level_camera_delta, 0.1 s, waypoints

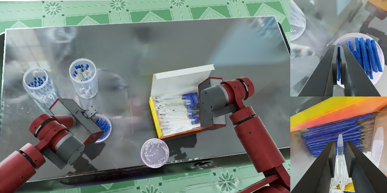R 274 846 289, -13 99 10, 1 11 -99, 15. L -85 857 252, 33 89 33, 71 0 -70, 4. Camera 883, 10 92 37, 99 -11 0

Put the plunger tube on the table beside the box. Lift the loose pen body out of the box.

R500500500500499499495 L499499500500500500496
